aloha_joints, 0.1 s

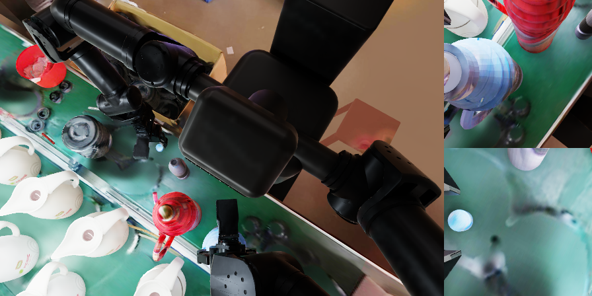R joints 124 -91 -50 -125 -67 18 -25, 98 -354 63, 16 9 -98, 50 -87 0, 64. L joints -140 29 -133 -147 45 31 -40, 258 94 366, 1 -2 -100, -58 81 -3, 100. Camera 192 37 1076, -22 -15 -96, -56 83 0
[-2.438, 0.504, -2.326, -2.573, 0.787, 0.539, -0.696, 0.94, 2.166, -1.593, -0.871, -2.177, -1.166, 0.310, -0.444, 0.60]

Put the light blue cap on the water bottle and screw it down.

[-2.438, 0.504, -2.326, -2.573, 0.787, 0.539, -0.696, 0.94, 2.176, -1.766, -0.768, -2.020, -1.208, 0.174, -0.474, 0.60]
